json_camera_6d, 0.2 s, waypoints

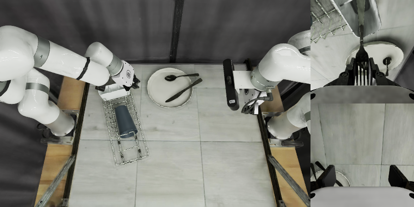R 340 -11 770, 4 37 93, -2 93 -37, 89. L -94 -96 979, 46 34 82, 12 -94 33, 23. Camera 984, 0 -41 -91
{"right": {"position": [0.340, -0.011, 0.770], "rotation": [0.999, -0.001, -0.047, -0.016, 0.927, -0.374], "gripper": 0.089}, "left": {"position": [-0.094, -0.096, 0.979], "rotation": [-0.881, 0.053, 0.471, 0.118, -0.937, 0.327], "gripper": 0.023}}

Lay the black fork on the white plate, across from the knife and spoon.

{"right": {"position": [0.340, -0.011, 0.770], "rotation": [0.999, -0.001, -0.047, -0.016, 0.927, -0.374], "gripper": 0.089}, "left": {"position": [-0.087, -0.100, 0.965], "rotation": [-0.879, 0.052, 0.474, 0.120, -0.938, 0.325], "gripper": 0.000}}
